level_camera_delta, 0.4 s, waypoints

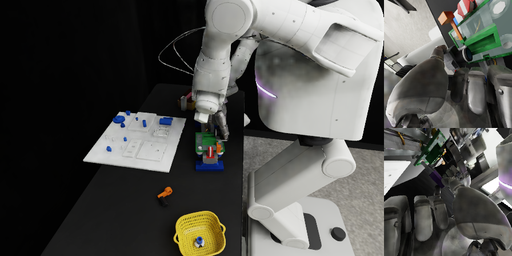R 75 557 855, -6 42 -91, 99 10 -1, 13, tips -42 -84 194, -41 -104 195, -24 -78 97, -5 -82 91, 16 -87 80. L 125 599 739, 14 95 -28, -4 29 96, 62, tips -53 60 200, -52 136 200, -25 77 99, -5 79 94, 14 83 85. Camera 733, 0 61 79, 100 0 0

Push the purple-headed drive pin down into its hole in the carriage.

R500500500500500500487t500500500 L478501500500500500456t500500500i500500500l500500500
